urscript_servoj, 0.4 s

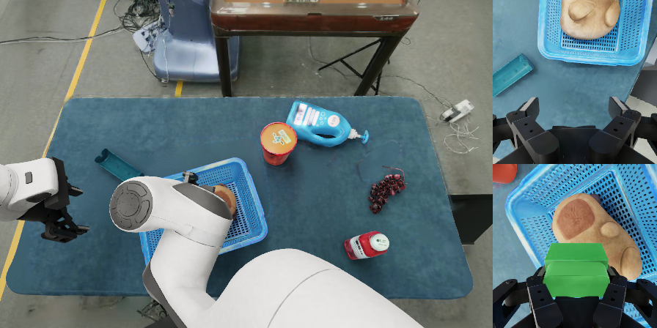R joints 4 9 41 -129 -32 143 122, 425 131 187, 28 -3 -96, -95 14 -28, 59. L joints 10 -29 11 -151 -4 124 41, 366 364 269, 6 -13 -99, -90 -43 0, 85. Camera 253 -31 859, 38 3 -92, 5 -100 -2
servoj([0.0689, 0.1625, 0.7185, -2.2545, -0.5572, 2.4886, 2.1343]) # right
rq_move(78) # right
servoj([0.1683, -0.4997, 0.1929, -2.6350, -0.0615, 2.1577, 0.7185]) # left
rq_move(0) # left

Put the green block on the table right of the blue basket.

servoj([0.0599, 0.1313, 0.7302, -2.2707, -0.5411, 2.4793, 2.1210]) # right
rq_move(198) # right
